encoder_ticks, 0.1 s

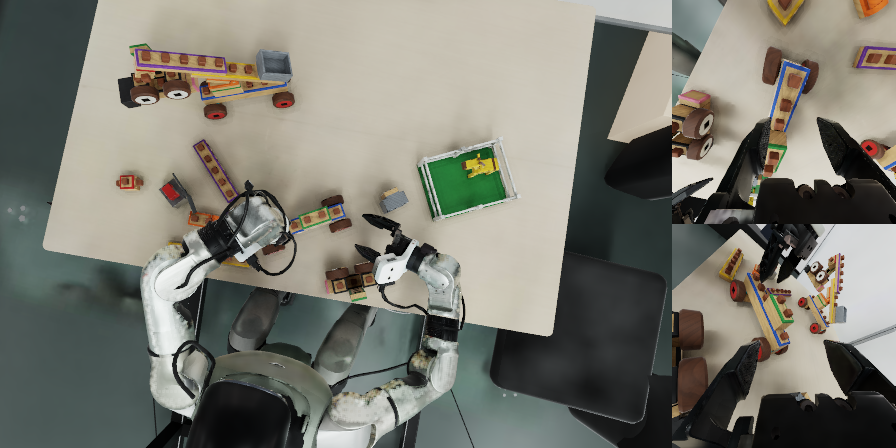R joints -42 -53 28 27 27 -39 64, 320 -97 134, 22 92 -33, 78 3 62, 71. L joints -122 35 -110 27 47 -78 -11, 293 79 112, 5 3 -100, 64 77 6, 51. Camera 268 -50 935, 7 1 -100, 25 -97 0
1569,1449,2363,2352,2354,1601,2781,71,661,2450,797,2351,2581,1157,1925,51

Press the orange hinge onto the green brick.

1569,1449,2363,2352,2354,1601,2781,72,611,2485,667,2323,2326,1229,1764,51
